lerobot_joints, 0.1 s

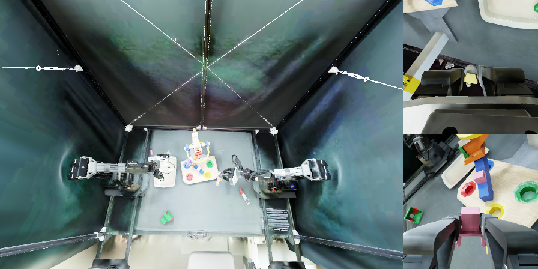R joints -1 -28 64 40 -13 3, 31 -123 164, 15 88 -46, 73 -41 -54, 19. L joints 9 -31 61 56 39 62, 163 225 144, 59 -41 -69, 17 90 -39, 16. Camera -218 19 1240, 44 -2 -90, 1 -100 2
{"right_j1.pos": -0.7, "right_j2.pos": -27.9, "right_j3.pos": 64.4, "right_j4.pos": 40.4, "right_j5.pos": -13.0, "right_j6.pos": 2.7, "right_grip.pos": 31, "left_j1.pos": 8.8, "left_j2.pos": -30.9, "left_j3.pos": 60.9, "left_j4.pos": 56.3, "left_j5.pos": 38.9, "left_j6.pos": 61.6, "left_grip.pos": 26}

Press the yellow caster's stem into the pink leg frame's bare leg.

{"right_j1.pos": -0.6, "right_j2.pos": -27.4, "right_j3.pos": 63.4, "right_j4.pos": 40.0, "right_j5.pos": -13.8, "right_j6.pos": 3.0, "right_grip.pos": 0, "left_j1.pos": 8.3, "left_j2.pos": -29.7, "left_j3.pos": 60.6, "left_j4.pos": 56.3, "left_j5.pos": 38.9, "left_j6.pos": 61.6, "left_grip.pos": 0}
